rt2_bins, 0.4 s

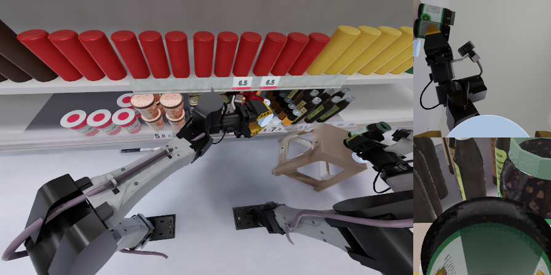R 227 -624 201, 86 -39 -32, -43 -90 -8, 44. L 278 -192 303, 4 -100 6, 15 6 99, 46. Camera 77 11 572, 48 -8 -87, -9 -100 4

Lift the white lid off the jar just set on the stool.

0 128 128 128 127 128 128 156 128 128 128 128 128 128 164
